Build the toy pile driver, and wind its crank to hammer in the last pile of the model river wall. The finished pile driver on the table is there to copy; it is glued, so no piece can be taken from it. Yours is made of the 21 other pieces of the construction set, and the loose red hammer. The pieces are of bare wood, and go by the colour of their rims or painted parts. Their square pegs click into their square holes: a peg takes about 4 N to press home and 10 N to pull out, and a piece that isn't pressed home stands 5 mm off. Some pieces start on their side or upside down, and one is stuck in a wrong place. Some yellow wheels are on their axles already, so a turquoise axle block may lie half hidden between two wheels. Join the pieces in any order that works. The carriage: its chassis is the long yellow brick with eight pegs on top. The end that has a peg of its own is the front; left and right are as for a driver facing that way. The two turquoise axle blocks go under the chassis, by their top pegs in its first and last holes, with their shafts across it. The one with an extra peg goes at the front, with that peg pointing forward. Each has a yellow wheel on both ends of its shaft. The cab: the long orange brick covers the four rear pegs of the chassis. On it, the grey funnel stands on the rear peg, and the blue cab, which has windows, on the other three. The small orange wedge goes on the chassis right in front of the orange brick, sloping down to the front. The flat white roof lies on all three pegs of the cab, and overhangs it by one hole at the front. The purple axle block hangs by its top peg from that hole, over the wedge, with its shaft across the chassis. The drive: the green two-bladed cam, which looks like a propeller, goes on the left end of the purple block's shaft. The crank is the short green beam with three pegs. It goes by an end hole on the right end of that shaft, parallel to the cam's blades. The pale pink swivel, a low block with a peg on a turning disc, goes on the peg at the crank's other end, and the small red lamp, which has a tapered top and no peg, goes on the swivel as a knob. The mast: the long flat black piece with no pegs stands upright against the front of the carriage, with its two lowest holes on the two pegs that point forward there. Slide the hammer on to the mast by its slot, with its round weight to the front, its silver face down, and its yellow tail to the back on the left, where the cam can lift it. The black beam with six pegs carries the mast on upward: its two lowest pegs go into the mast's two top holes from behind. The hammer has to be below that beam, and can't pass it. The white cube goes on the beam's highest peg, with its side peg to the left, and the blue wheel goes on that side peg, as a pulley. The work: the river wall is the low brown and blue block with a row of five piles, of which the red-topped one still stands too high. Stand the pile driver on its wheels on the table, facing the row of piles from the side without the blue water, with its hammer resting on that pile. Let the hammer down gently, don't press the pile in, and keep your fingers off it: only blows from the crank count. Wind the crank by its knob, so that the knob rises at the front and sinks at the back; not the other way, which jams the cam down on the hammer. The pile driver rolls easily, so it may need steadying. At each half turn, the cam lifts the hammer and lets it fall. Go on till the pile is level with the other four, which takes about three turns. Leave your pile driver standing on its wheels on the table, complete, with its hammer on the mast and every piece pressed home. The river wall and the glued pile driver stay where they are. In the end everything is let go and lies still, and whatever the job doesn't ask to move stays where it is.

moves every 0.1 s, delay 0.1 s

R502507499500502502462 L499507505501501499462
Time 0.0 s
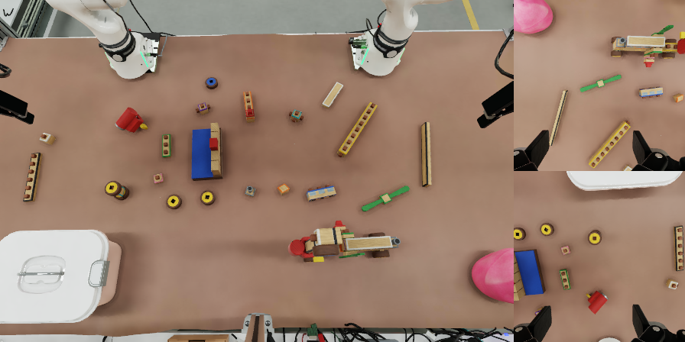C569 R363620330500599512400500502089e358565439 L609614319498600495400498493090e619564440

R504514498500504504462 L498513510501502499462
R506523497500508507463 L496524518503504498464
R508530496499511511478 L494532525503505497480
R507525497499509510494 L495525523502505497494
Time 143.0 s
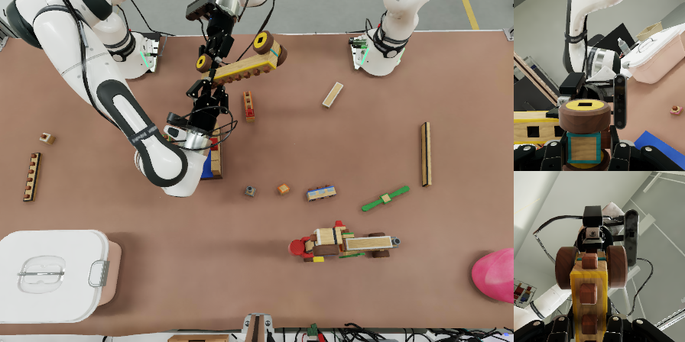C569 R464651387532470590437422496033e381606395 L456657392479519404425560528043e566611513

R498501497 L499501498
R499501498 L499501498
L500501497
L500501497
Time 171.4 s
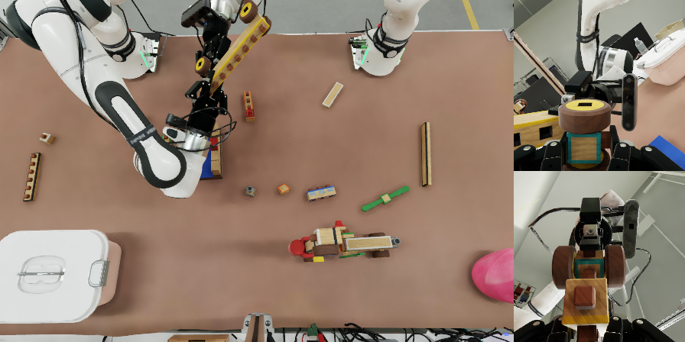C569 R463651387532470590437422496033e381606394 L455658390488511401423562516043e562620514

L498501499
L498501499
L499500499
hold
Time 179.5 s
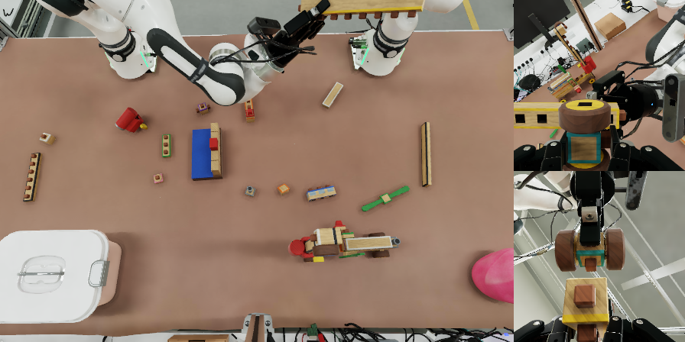C569 R535607398567427514445439443033e392590411 L529602409496570428417538542043e638580509

L489509501500500501490
L487510500
L485511499
L485513495
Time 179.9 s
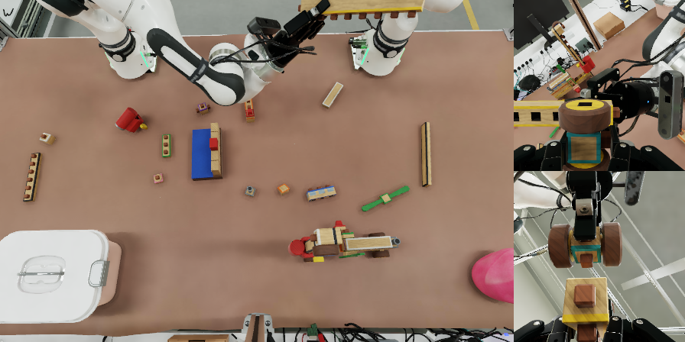C569 R535607398567427514445439443033e392590411 L528604411496569428418539542043e637580510

L485514492
L487514489
L490513488
L492511490
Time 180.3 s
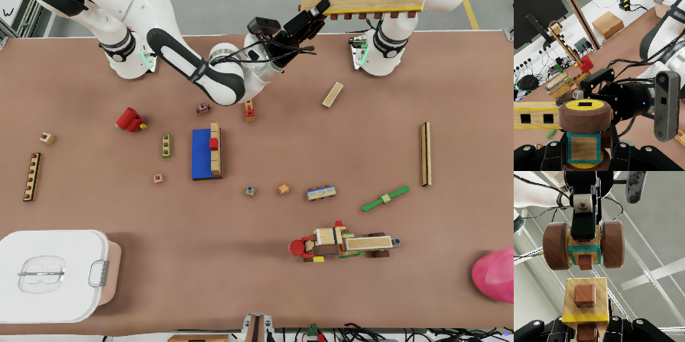C569 R535607398567427514445439443033e392590411 L525606410496569428418539542043e636579509

L494509492
L494507494
L495506495
L495506495
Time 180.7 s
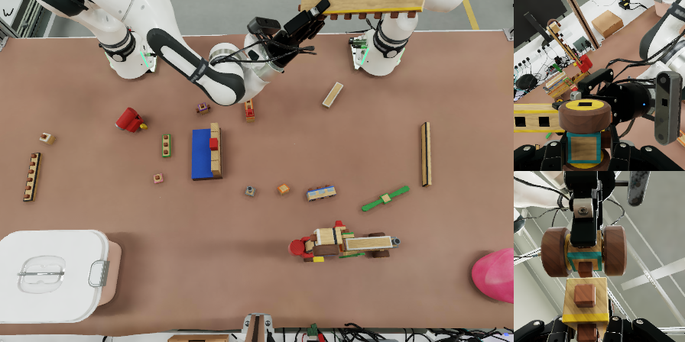C569 R535607398567427514445439443033e392590411 L525607409496570429418538542043e635578509

L495506495
L495506494
L496506495
L497504496
L499501497
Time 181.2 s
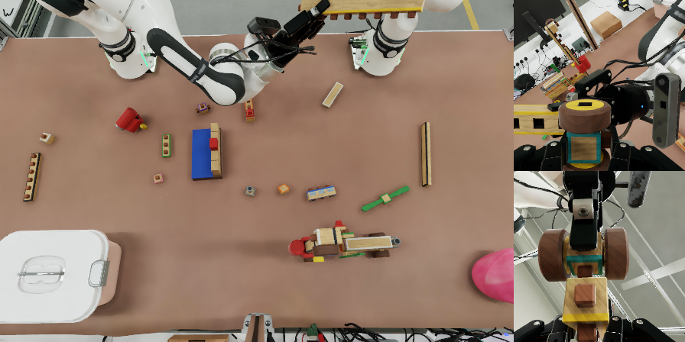C569 R535607398567427514445439443033e392590411 L524609408495570429417537542043e635578508

L500499498
L501498498
L501498498
L501499499
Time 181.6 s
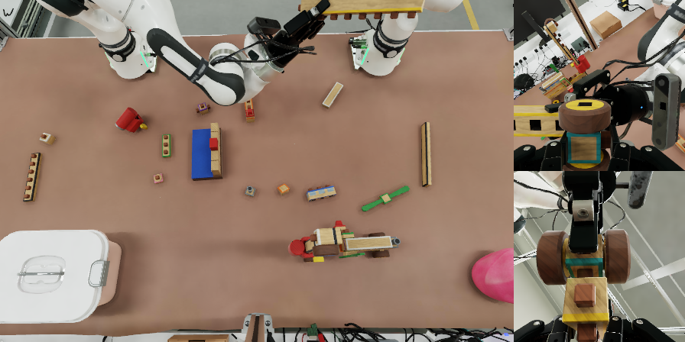C569 R535607398567427514445439443033e392590411 L523609407495570429417537542043e634578508

hold
L500500499
L500501499
L500502499
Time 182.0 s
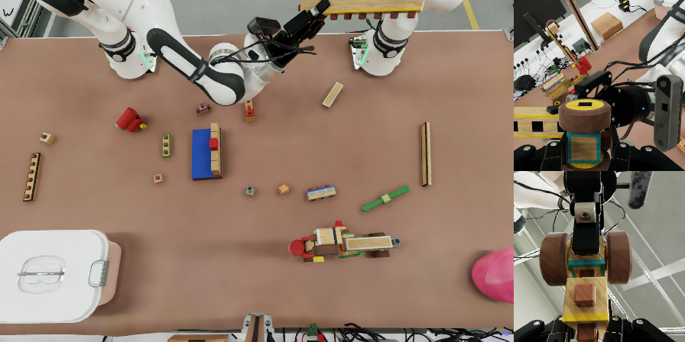C569 R535607398567427514445439443033e392590411 L524609407495569428417537541043e634578508

L500502498
L500503498
L500503498
L500503497
L501503497
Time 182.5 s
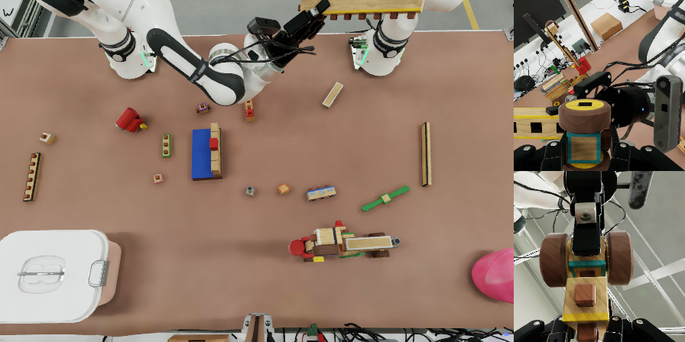C569 R535607398567427514445439443033e392590411 L523609407495569428417537542043e634577508

L501503498
L501502498
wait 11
L501500500500501501490
L501500500501502502490
R501496505 L503503498
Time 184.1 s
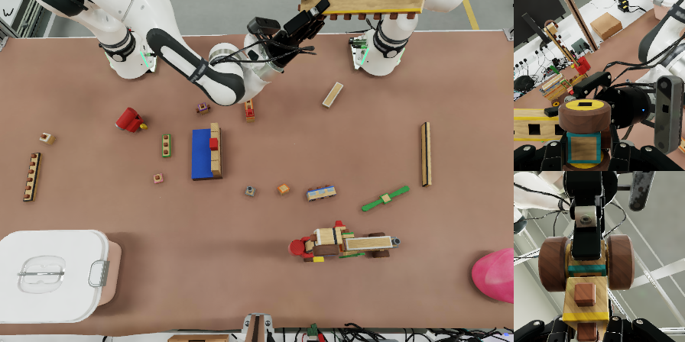C569 R534607398567427514445439443033e392590411 L523610406494569428417537542043e634577507

R502492511500499499490 L504506497501501500490
R503489516500498499490 L505509495
R504485521499498498490 L506511493501499498490
R504486519 L506510494
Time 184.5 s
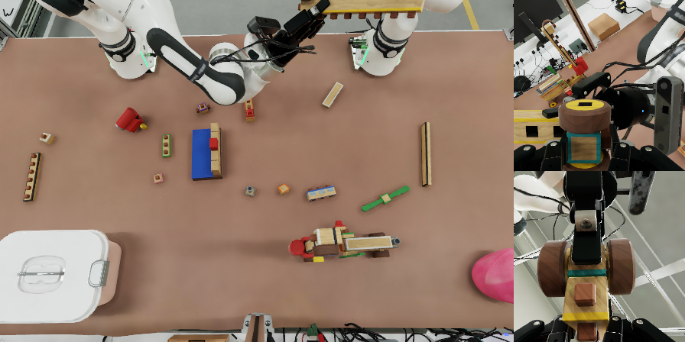C569 R535607398567427514445439443033e391590411 L523611405493570429417535543043e635577507

R503486518 L506510494
R503486518 L506510494
R503486518 L505510494
R502489514 L505507495
R502492511500499499490 L504506497501500499490
R501494508 L503504498
R501495506 L503503499
R501497504 L502502499
R500499501500500500490 L502501500500500499490
R500501499 L501499501
R500501498 L501499502
R500501498 L501499502
R500501498 L501499502
R500501498 L501499502
R500501498 L501499502
L501499502
L501499502
L501499502
R500501498 L501499501
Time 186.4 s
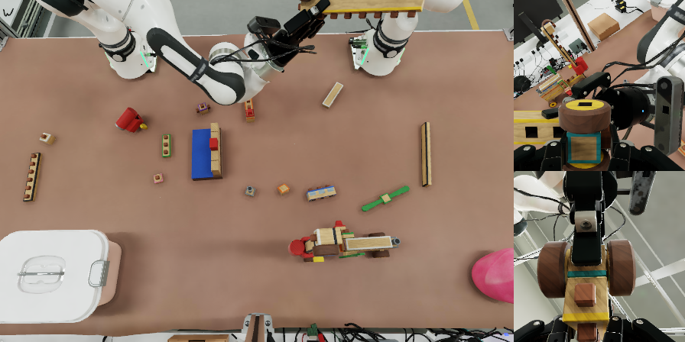C569 R535607398567427514445439443033e391590411 L523611405493570429417535543043e635577507

R500501498 L501499501
R500501498 L502499501
R500501498 L502498501
R500501498 L502498501
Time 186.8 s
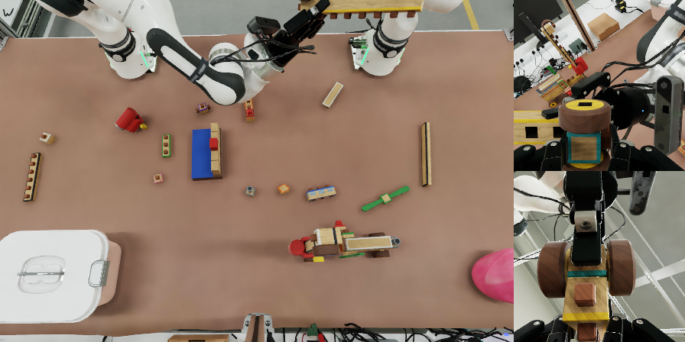C569 R535607398567427514445439443033e391591411 L523611405493570429417536543043e635577507

L502498501
L501498501
L501498502
L501498502
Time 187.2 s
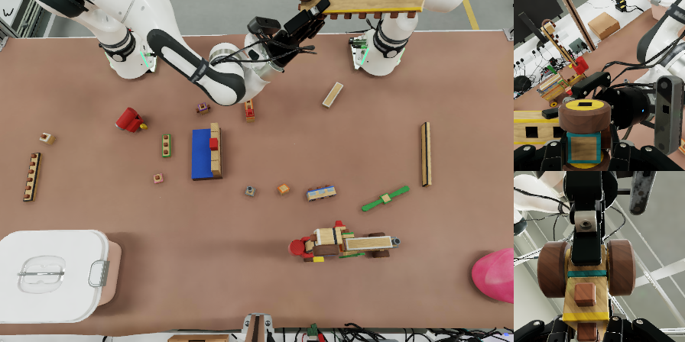C569 R535607398566427514445439443033e391591411 L523611405493570429417536543043e635577507

L501499501
R500501498
R500501498
R500501498
L500500501
L500500501500500500533
L500500501500500500533
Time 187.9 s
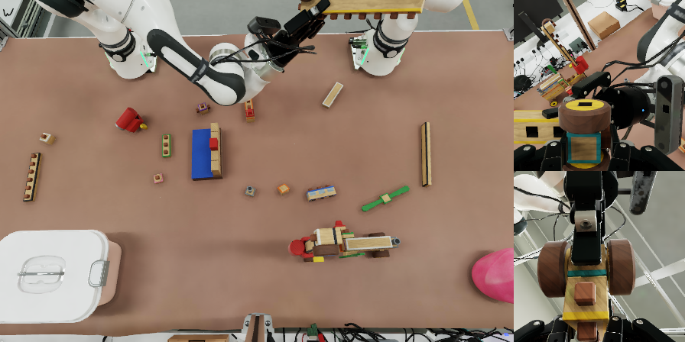C569 R535607398567427514445439443033e391591410 L523611405493570429417536543043e635577507

L500500502500500500533
L498499501500501501524
R502498506 L496501500500501502512
R503496510 L496502500
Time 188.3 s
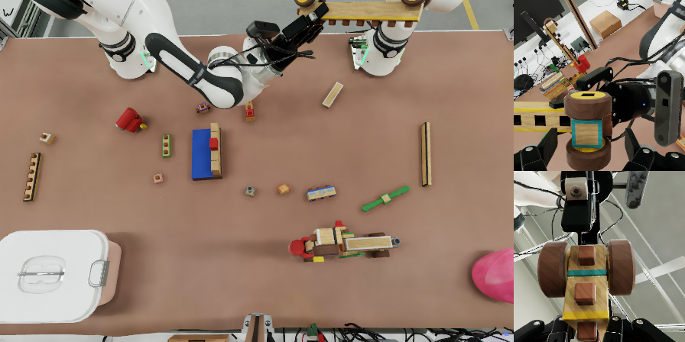C569 R534608395567427513444439443033e391591410 L524610406495570429417537543076e635577507

R503495511 L496503499
R502495509 L497503499
R501496506 L497503499
R500496502 L498503499
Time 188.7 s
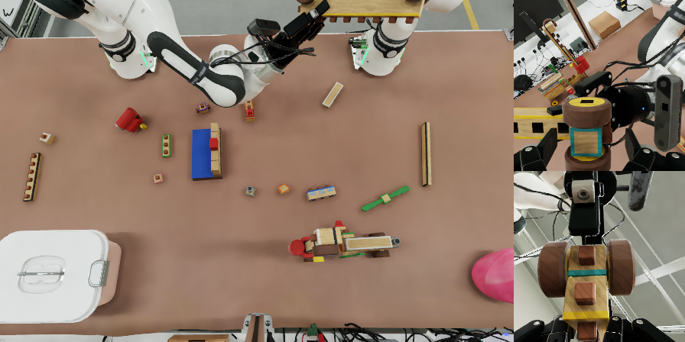C569 R535608398567427514445439442033e391591410 L524610406494570429417536543076e635577507

R499497499 L499503499
R499497499 L500502499
R499498499
hold
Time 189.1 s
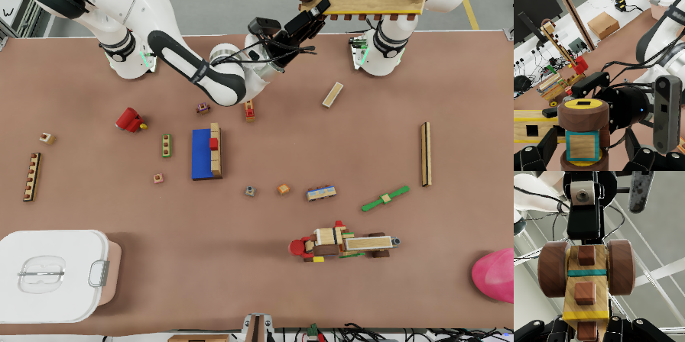C569 R535607398566427514445439443033e391591410 L523611406493570429417536544076e635577507

hold
R499502499
R499502499
hold
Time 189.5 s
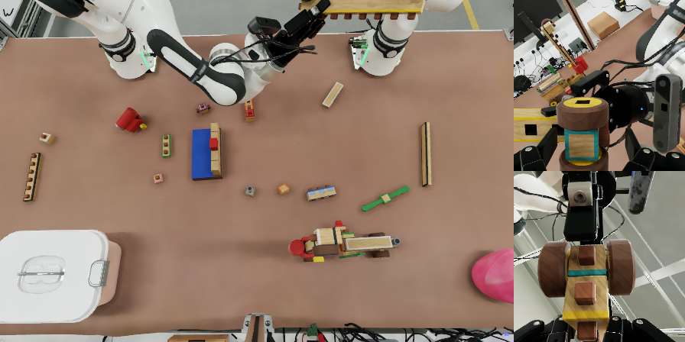C569 R535607398566427514445439443033e391591410 L523611406493570429417536544076e635577507

hold
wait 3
R499505499499502502490
R498509497497503504490
R497515494493505507490
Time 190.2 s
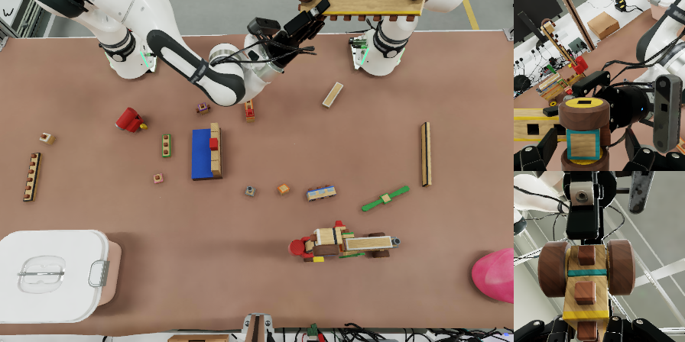C569 R534608398567427514445439443033e391590411 L523611406493570429417535543076e635577507

R497519492490507511490
R496523491487509514490
R494525491484510517490
R493525492482510519490
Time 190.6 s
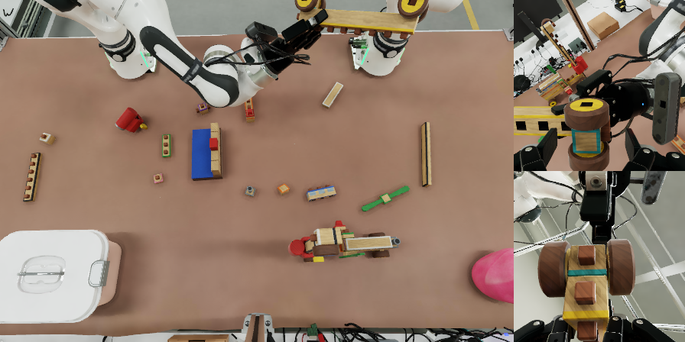C569 R534614394576437515450428452033e389587413 L523611406493570429417535543076e635577507

R492525494480509520490
R492524495480508520490 L501495506
R493523496480507520490 L501489512
R493523496480506520490 L502481519
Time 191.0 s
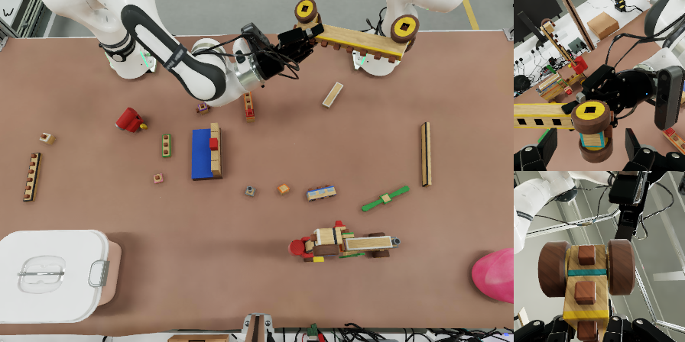C569 R533621391587454516461414468033e385581419 L523610406492570429417535544076e635577507

R494523496480505520490 L504474525
R494522495479503520490 L505475524504498500500
R494522495479503520490 L505480521507497501500
R494522494479502520490 L503489517513496501477
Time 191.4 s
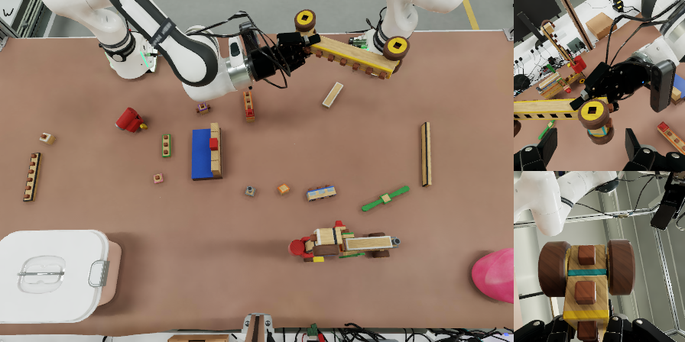C569 R531628388596477518480403486033e382575426 L523606412492571431417534544076e637578507

R495522494480501519490 L501496515518495502477
R496521494480500519490 L496508513522494501478
R498521493481499519490 L490517511525494501494
R500520492481498519490 L483530509527492501500
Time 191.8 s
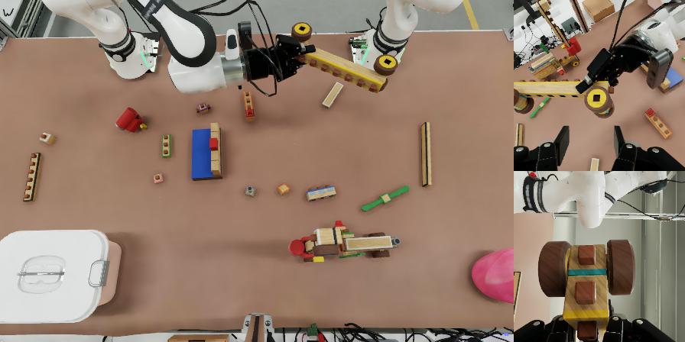C569 R528635386598501519500400507033e381571431 L525605418493581442413524543053e637576505

R501519491481498519490 L479539506528491501500
R503512493487498513490 L482530503520493500500
R503511493488498510490 L482532501517493499500
R503512493489497510490 L483534503516492499500
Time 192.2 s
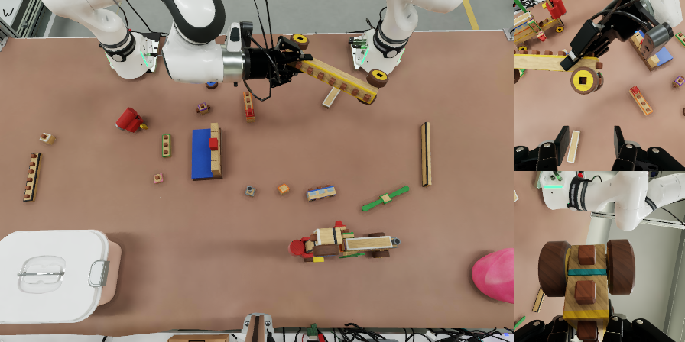C569 R527640384596522518518404523033e381570434 L522615419495592461410512541053e632571498

R502515491488497511490 L483538505516491500500
R503515491488497511490 L483543504514491499500
R504515491487496511490 L482547502512491499500
R504515492487496511490 L481550501510491499500
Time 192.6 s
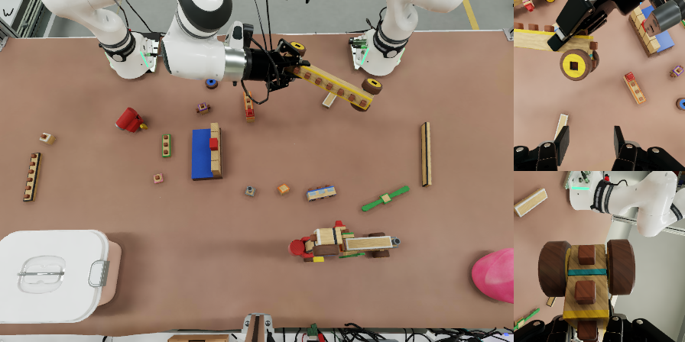C569 R525644382592535517528411535033e381570435 L519626421497597474406507535053e628568493

R506511493491497507490 L484538501507493500500
R506512492491496507490 L484538500505493500500
R505515491490495508490 L484539500504493500500
R505518489488495509490 L483544501503492500500
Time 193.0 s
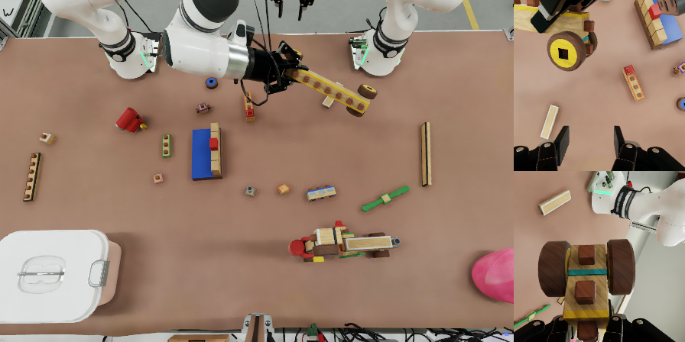C569 R524648380587547516535419547033e382570436 L515640421499598481404504527053e623566488

R508514491491496507490 L485536501503494499500
R509516491491495506490 L485538500502493499500
R509518490490494507490 L484540499501493500500
R508522488489493508490 L483545498500492500500
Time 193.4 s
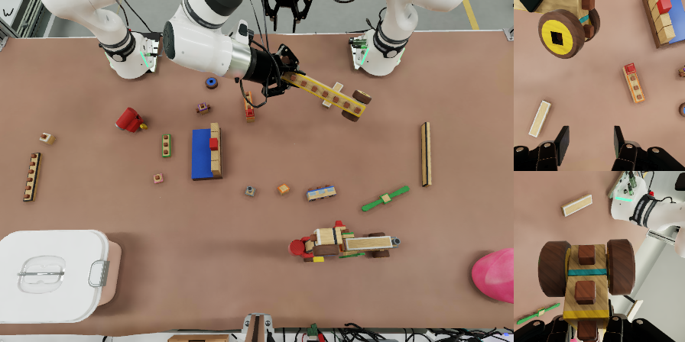C569 R522651379582555515539426555033e383570436 L512650421500598482402504521053e619565485

R510519489491495506490 L487536498500494499500
R510520488490494506490 L487538497498495499500
R510523487489492507490 L486539495496494499500
R509523487489492507490 L485539495495494499500
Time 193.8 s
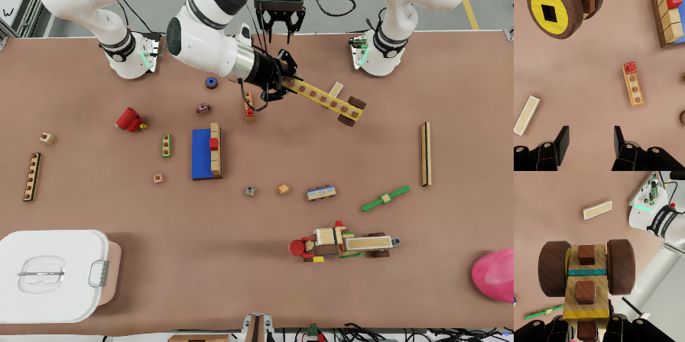C569 R521655377576563514541436565033e384571435 L509661422501598482401503513053e615564482

R509527486487490508490 L485544496494494499500
R508531485485487510490 L483546496493494499500
R510526487488490507490 L486535496495496499500
R510528487488488507490 L485534498495497500500
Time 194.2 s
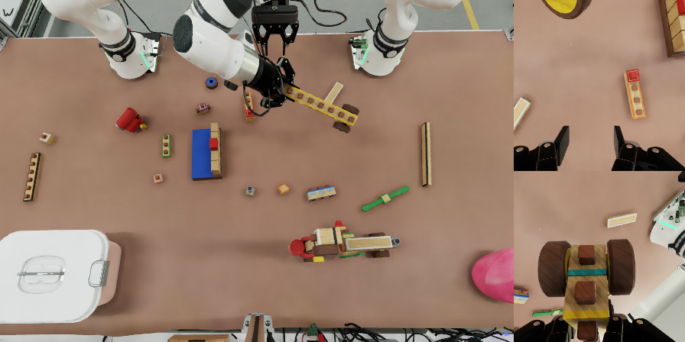C569 R519661374568572512540449576033e386573433 L506673422503597475400504505053e609563477

R509530486487486508490 L484533497495497500500
R507535484485483509490 L484535497493496501500
R507538485484481510490 L482538501494495501500
R507540486485479510490 L481538503495496502500
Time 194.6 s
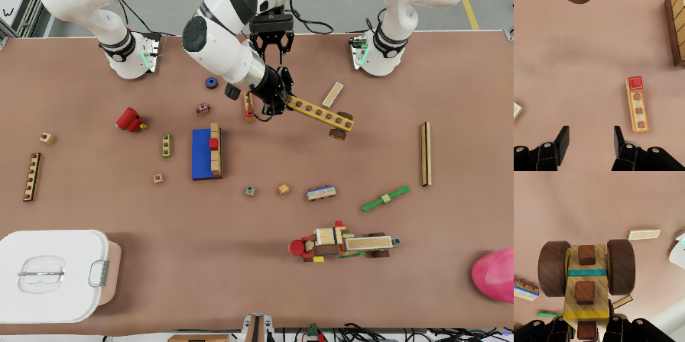C569 R517669370559581508534467588033e389575430 L505683420506593464400506499053e603564465

R507541487485477510490 L479537504496496503500
R508541488485476510490 L479535505497496502500
R508541488486475510490 L479532504497496502500
R509540490487476510490 L479531504496496501500
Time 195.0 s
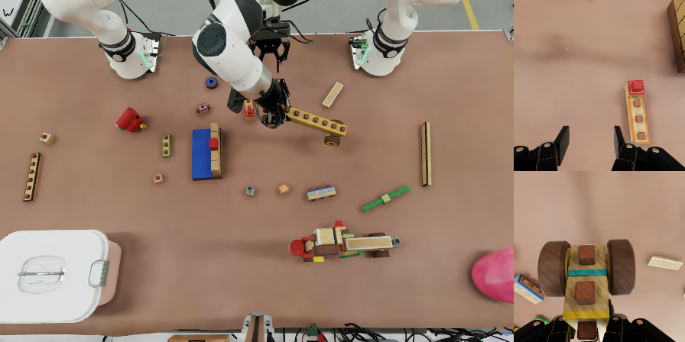C569 R516677367549587506521481596033e393579428 L502693420505591458400503495053e598565450

R509539491488477509490 L479530502494496501500
R510541494491480507490 L480527501493497501500
R510544496492483506490 L481525500493498501500
R507550497495488501490 L484516499495499501500
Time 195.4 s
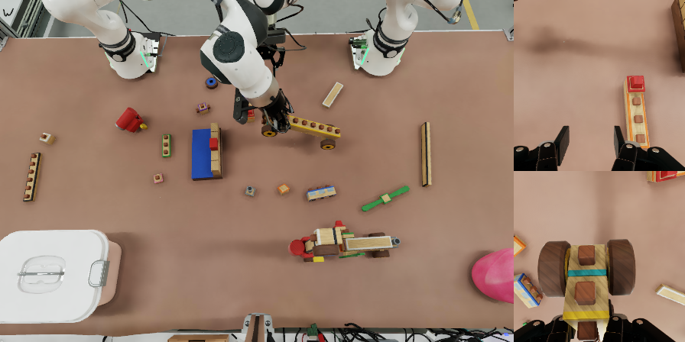C569 R515686364540592505502494600033e397583424 L500703422506588452400502490053e590571437

R504554497497491496490 L486508498497499501500
R501553497498494491490 L487501496
R498550499500495487490 L488497494
R495545502501496484490 L489497494
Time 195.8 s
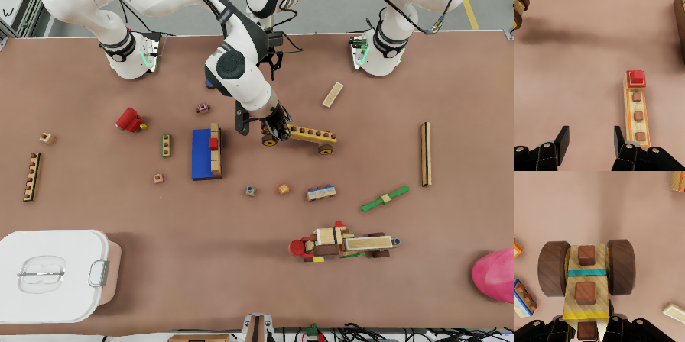C569 R515699363544590504497497600033e398587420 L499706423507587451401502489053e586574435

R494540503502497482490 L490497495
R495537504502498481490 L492499497
R497534504501498482490 L494501500
R501526504501498486490 L497502502
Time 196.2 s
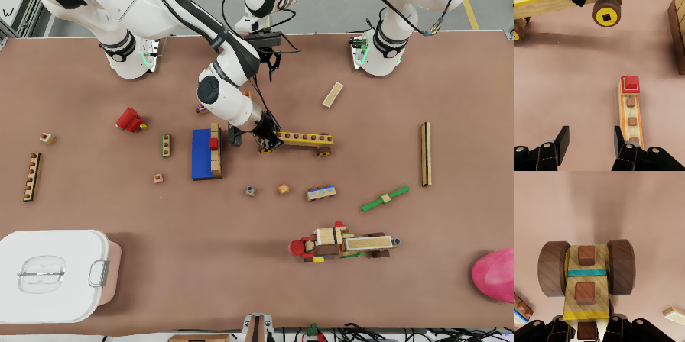C569 R511709362558581506495497600033e393592411 L496705421506586450401500489053e585574434

R504522504501499487490 L499501502
R506519504501499488490
R506517505501499490490
R506516505502499490490 L500498500
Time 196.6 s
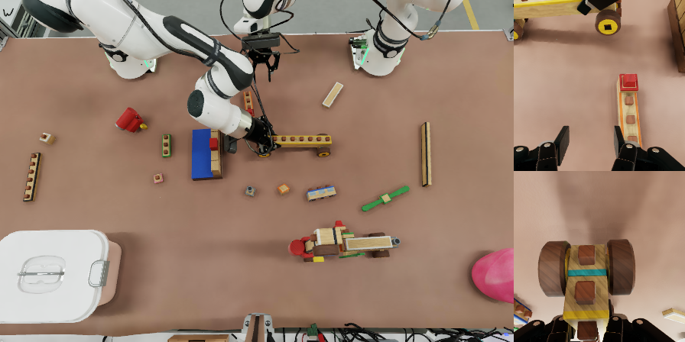C569 R510713362565576506494497600033e388597403 L496706421506587450401501489053e585575433

R505515505502499491490 L501498500
R505514505502500492490 L501498499
R505513506501500492490 L501499499
R505513506501500493490 L501499498
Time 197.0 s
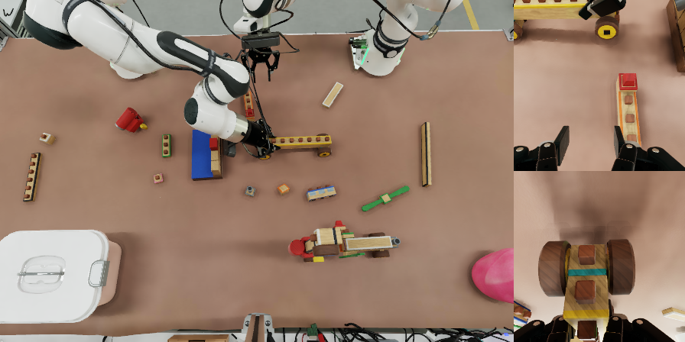C569 R509717362570571507493497600033e383603397 L496706422506586450401501489053e585575433

R505511506501500493490 L501499498
R505510506502500494490 L501499498
R505507506501500495490 L501499499
R505505506501500496490
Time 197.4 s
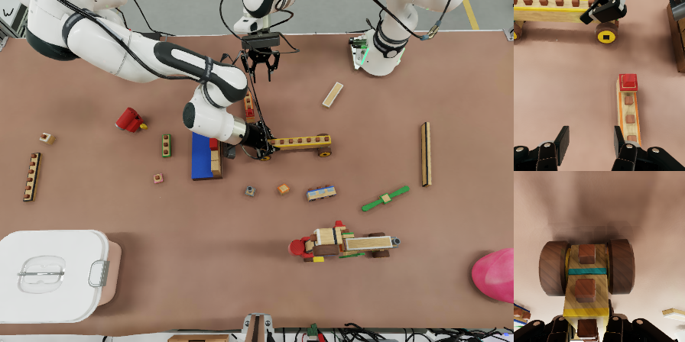C569 R509719362572569507493497600033e381607394 L496706421506586450401501489053e585575433

R506503506501500496490
R505503506501500497490
R505503505501500497490
R505503505
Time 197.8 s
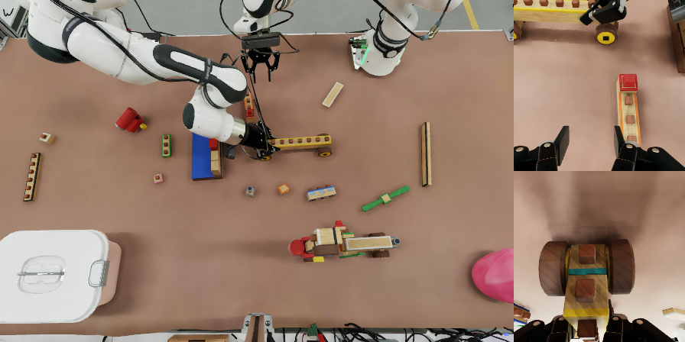C569 R510719362573568507493497600033e380608393 L496706421506586450401501489053e585575433

R504503504
R502503503
R501503502
R500503501
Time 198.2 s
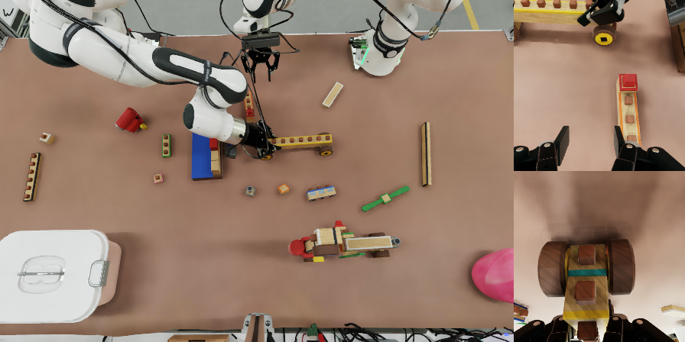C569 R511719363574567507493497600033e379610392 L496706422506586450401501489053e585575433

R500503501
R500503501
R500503501
R500503501
R500503501
R500503501
R500503501
R500503501
R500502501
R499500501
R499500501500500500533
R499500501500500500533
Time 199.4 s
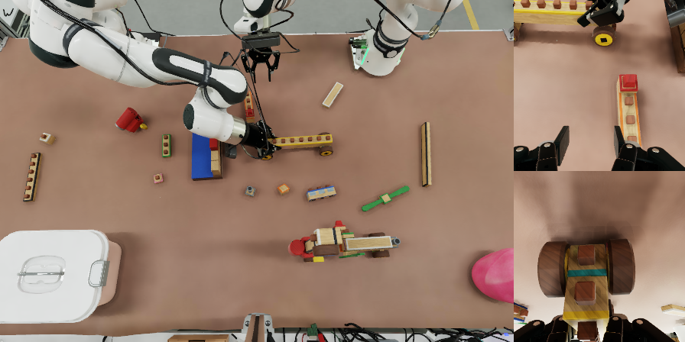C569 R511719363575566507493497600033e379610392 L496705421506586450401501489053e585575433

R499500501500500500533
R499499499499500500526
R499494496498500500513
R499491493
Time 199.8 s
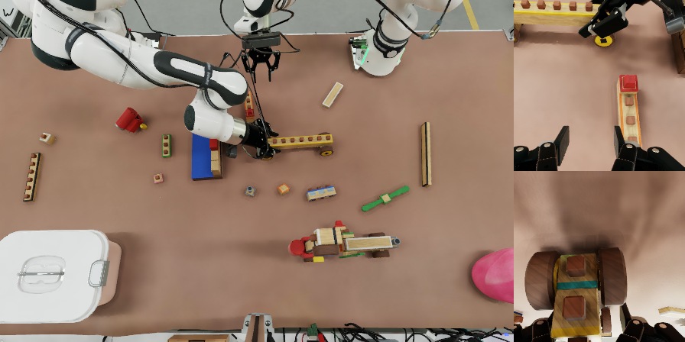C569 R511721365574566509493495600065e379611391 L496705421506586450401501489053e585575433

R499490493
R499491494
R499492496
R498495499
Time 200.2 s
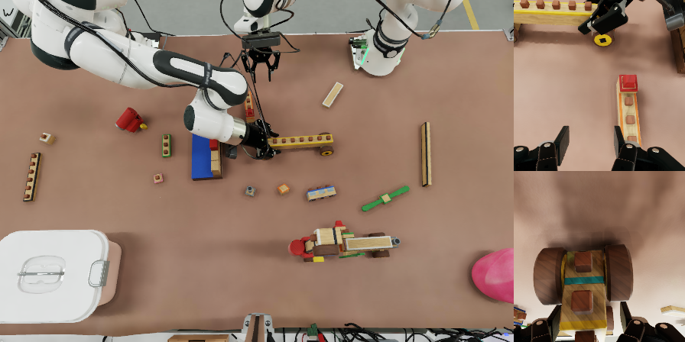C569 R511720363575566507493496600065e379611391 L496705421506586450401500489053e585575433

R498498501
R498500502
R498502503
R498502503
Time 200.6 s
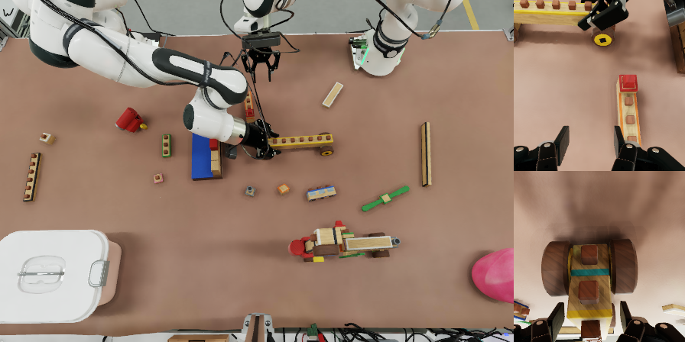C569 R511719363575566507493497600065e379610392 L496705421506586450401500489053e585575433

R498501502
hold
hold
hold
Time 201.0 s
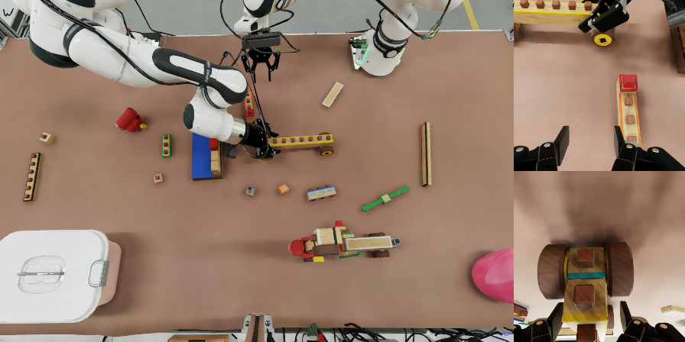C569 R510719363574566507494497600065e379610392 L496705421506586450401500489053e585575433

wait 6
R501496501
R501492501
R502487501
R502483501
R502478501
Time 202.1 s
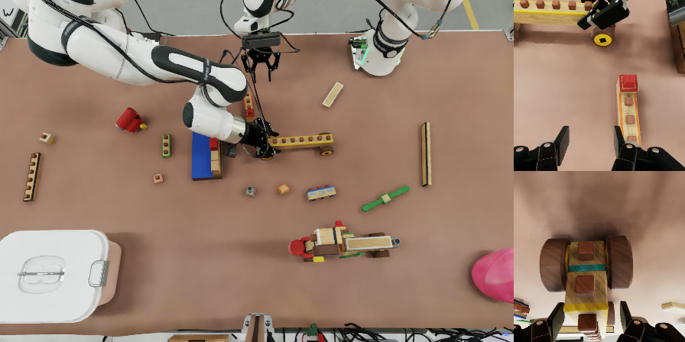C569 R511716363575566506494497600065e379608393 L496705421506586450401500489053e585575433

R503473502
R503472503
R503472503500498501500
R499476502499498504500
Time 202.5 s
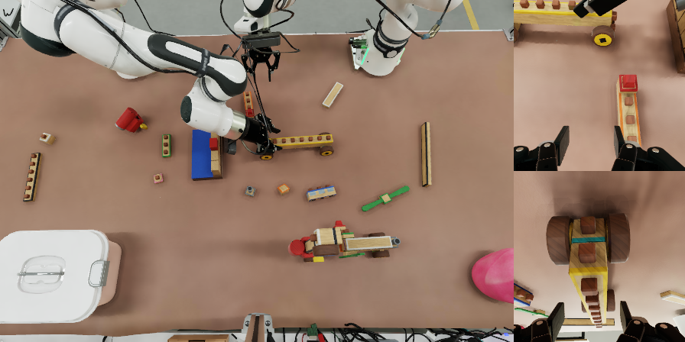C569 R512708363575566506494497600065e379602396 L496705421506586450401500489053e585575433

R496479501499498506500
R487483498498498509500
R479483495497497511500
R468485492496497512500
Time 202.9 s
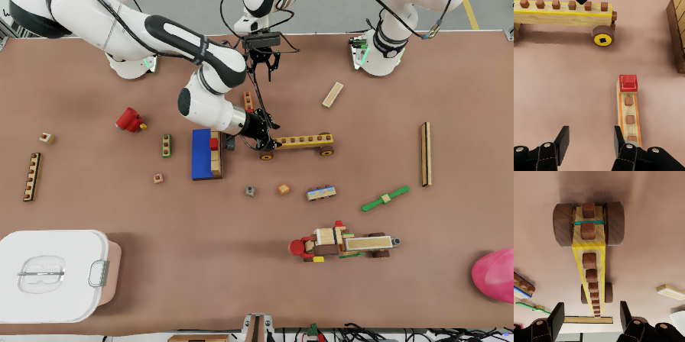C569 R509703363571570507493497600065e380593403 L496705421506586450401500489053e585575433

R459486490496497513500
R465491492497497511500
R462495492497496510500
R460498492497496510500
